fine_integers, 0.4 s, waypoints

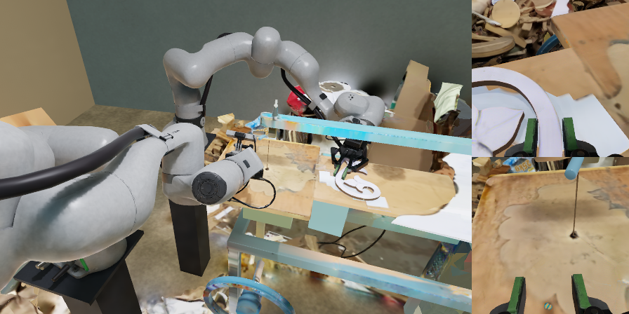R 333 5 104, -2 89 -45, 100 2 -1, 38. L 625 169 24, -28 -85 -45, -95 31 1, 20. Camera 533 -734 652, -25 79 -56, 95 30 0
33298,507,10407,-15325,-15505,-9319,3797,62454,16919,2434,12556,-17142,7616,1961

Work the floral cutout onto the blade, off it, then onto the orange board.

33289,512,10414,-15321,-15506,-9319,3828,61953,19051,1565,12080,-17642,7306,47
